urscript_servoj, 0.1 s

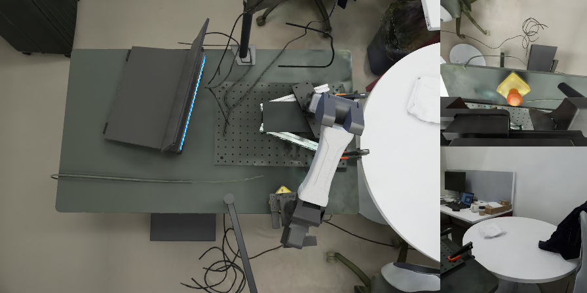R joints 51 112 86 -66 0 -22, 235 -211 214, -3 2 -100, -30 -95 -1, 74. Camera 217 -417 1300, -18 6 -98, 37 93 -1
servoj([0.8907, 1.9586, 1.4954, -1.1469, 0.0017, -0.3775])
rq_move(1)

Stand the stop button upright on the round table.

servoj([0.8922, 1.9900, 1.4276, -1.0239, 0.0029, -0.3832])
